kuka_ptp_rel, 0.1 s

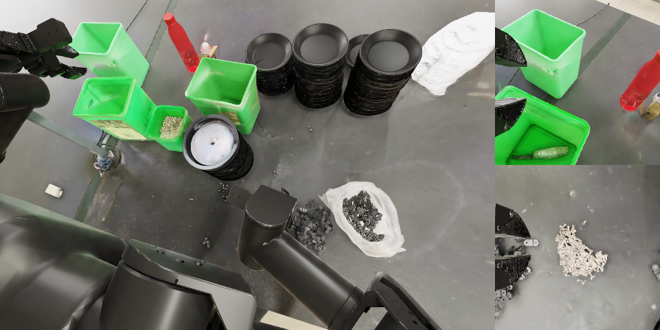R joints -4 -60 60 -133 24 71 48, 187 -255 55, 0 1 -100, 99 -12 0, 19. L joints -4 47 -9 -131 -72 68 -92, 436 417 338, 53 23 -82, -64 -53 -56, 38. Camera 108 -324 857, 27 26 -93, 30 -94 -18

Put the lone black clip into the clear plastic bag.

R: PTP_REL {A1 -0.08, A2 -0.03, A3 0.24, A4 0.05, A5 0.09, A6 -0.12, A7 0.03}
R: GRIP(18.2)
L: GRIP(38.6)
